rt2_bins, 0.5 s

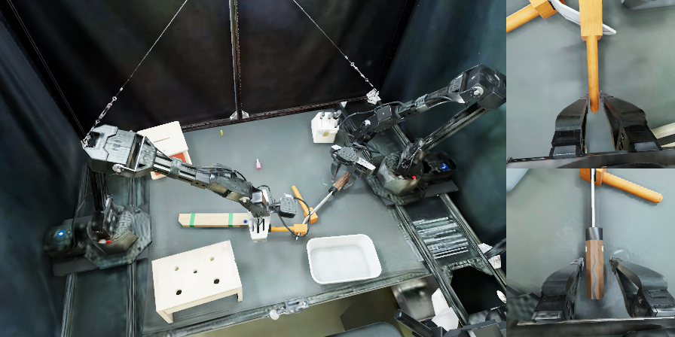R 23 -268 32, -33 44 -83, 83 56 -3, 40. L -91 22 37, -6 -29 -95, -97 24 -1, 14. Camera -510 150 905, 60 -13 -79, -22 -97 -1

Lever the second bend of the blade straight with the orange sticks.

0 135 148 162 136 141 179 83 128 128 128 128 128 128 255
